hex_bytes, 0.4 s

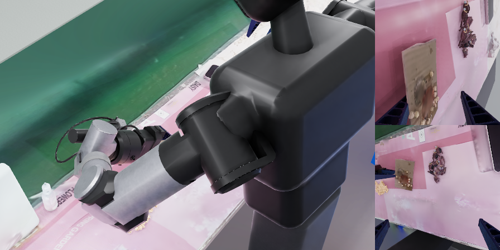R 201 911 1268, -54 80 -27, 57 58 58, 103. L -58 1119 1033, 56 57 60, 48 -82 33, 59. Camera 1162, 0 71 71, 100 0 0

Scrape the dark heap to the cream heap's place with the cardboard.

8008008008008008000008607AB5E88087FE7FD6C5
